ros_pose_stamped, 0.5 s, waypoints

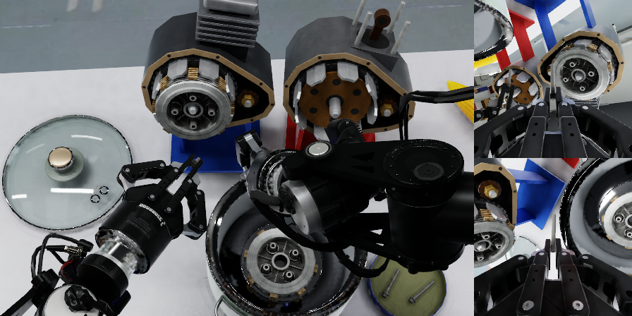R 422 56 222, 45 24 -86, -73 -45 -51, 9. L 424 137 247, 85 -41 -34, 51 80 31, 10. Camera 96 67 902, 46 1 -89, 3 -100 0
right_pose: {position: {x: 0.4217, y: 0.0562, z: 0.2217}, orientation: {x: -0.841, y: 0.473, z: -0.141, w: 0.222}}
right_gripper: {position: 0.0088}
left_pose: {position: {x: 0.4237, y: 0.1374, z: 0.2472}, orientation: {x: 0.313, y: 0.755, z: -0.031, w: 0.576}}
left_gripper: {position: 0.0099}

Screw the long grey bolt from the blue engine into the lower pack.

right_pose: {position: {x: 0.3854, y: 0.0025, z: 0.1770}, orientation: {x: -0.702, y: 0.694, z: -0.004, w: 0.159}}
right_gripper: {position: 0.0000}
left_pose: {position: {x: 0.3992, y: 0.0980, z: 0.2324}, orientation: {x: 0.421, y: 0.844, z: -0.049, w: 0.329}}
left_gripper: {position: 0.0000}
